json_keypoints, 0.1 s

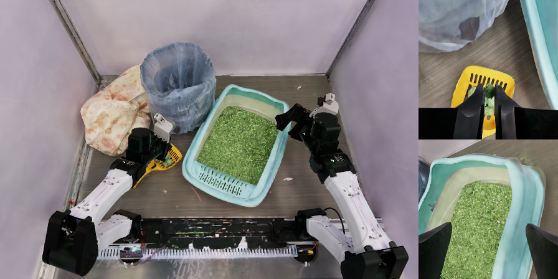R 320 -250 249, 93 9 -36, -9 -89 -44, 87. L 300 181 124, 72 -44 -53, -55 -83 -6, 11. Camera -154 28 978, 49 0 -87, -1 -100 0
{"right": {"points": [208.4, -260.9, 292.9, 324.3, -202.2, 273.1, 315.1, -297.7, 225.7]}, "left": {"points": [213.5, 234.1, 187.1, 291.8, 168.1, 122.7, 308.8, 193.6, 124.6]}}

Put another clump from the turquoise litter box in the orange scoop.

{"right": {"points": [208.4, -260.9, 292.9, 324.4, -202.5, 273.2, 315.2, -297.9, 225.8]}, "left": {"points": [212.3, 258.4, 139.9, 284.0, 201.3, 61.5, 297.1, 222.2, 62.1]}}
